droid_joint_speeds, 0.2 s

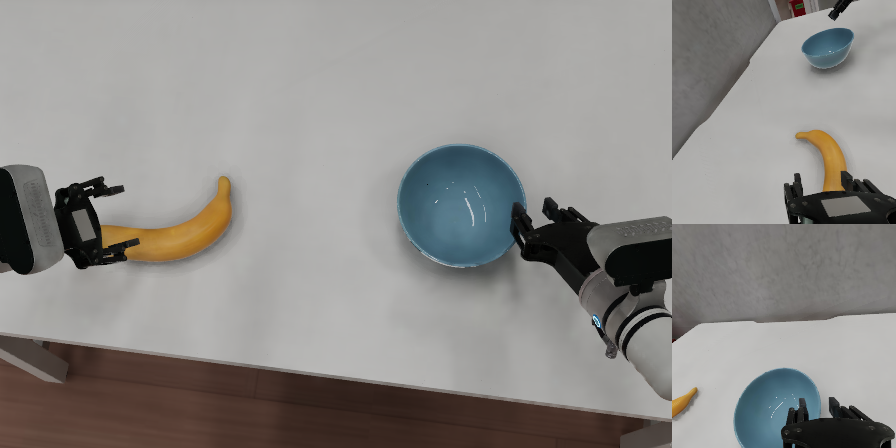R joints 18 92 45 71 -6 -1 -109, 450 -175 114, 71 41 -58, 34 -91 -23, 32. L joints -17 -78 -51 -57 48 -34 117, 391 284 96, 48 -47 -74, -87 -39 -31, 54. Camera 95 0 1091, 31 4 -95, 13 -99 0

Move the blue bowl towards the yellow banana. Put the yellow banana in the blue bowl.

[0.32, -0.27, -0.38, 0.19, 0.31, -0.32, 0.23, 0.48, -0.44, 0.58, 0.82, -0.58, 0.65, 0.32, -0.60, 0.13]
